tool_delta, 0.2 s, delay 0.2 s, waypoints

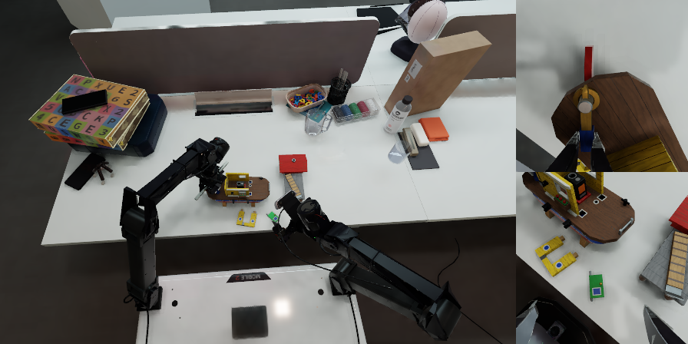R 79 860 339, -48 68 55, 75 1 66, 87. L -160 896 448, 0 100 1, 56 -1 83, 10. Camera 981, -1 87 50, 100 1 0

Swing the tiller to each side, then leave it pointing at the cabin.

R500500500499500500501 L500507502500499476490
